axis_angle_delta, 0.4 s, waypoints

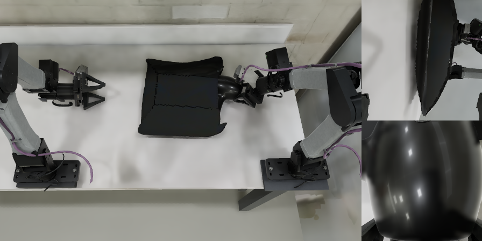R 284 -240 46, 21 60 -77, 94 -35 -2, 67. L 275 253 62, 11 -97 -23, 5 -23 97, 89. Camera -228 -2 942, 41 -2 -91, -2 -100 2

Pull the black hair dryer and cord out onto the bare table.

right position: 0.0 0.1 0.1; rotation: 0.99 0.09 -0.13 0.6; gripper: 3.3
left position: -0.1 -1.1 1.6; rotation: 0.71 -0.71 0.02 7.5; gripper: 9.0
